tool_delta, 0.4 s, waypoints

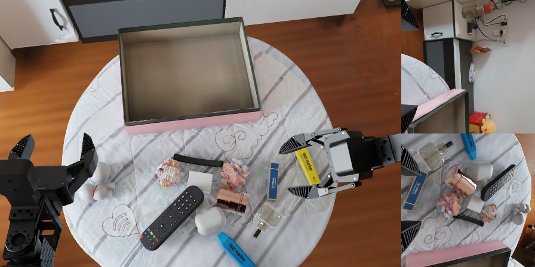R 162 674 208, -67 75 4, -20 -22 96, 61. L -260 651 275, -4 30 95, 100 1 4, 94. Camera 754, 0 92 39, 100 0 0

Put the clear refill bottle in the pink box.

R514464513538489467499
